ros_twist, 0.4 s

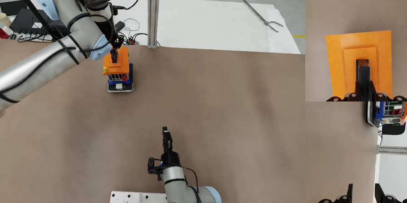R 376 -101 97, 92 12 -37, 37 6 93, 36. L 729 166 226, 0 0 -100, 5 -100 0, 16. Camera 255 -28 725, 40 -1 -92, 4 -100 3

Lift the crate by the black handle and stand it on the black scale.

right_twist: {linear: {x: 0.000, y: 0.000, z: 0.000}, angular: {x: 0.00, y: 0.00, z: 0.00}}
right_gripper: {position: 0.036}
left_twist: {linear: {x: 0.002, y: 0.000, z: -0.035}, angular: {x: 0.00, y: 0.00, z: 0.00}}
left_gripper: {position: 0.000}
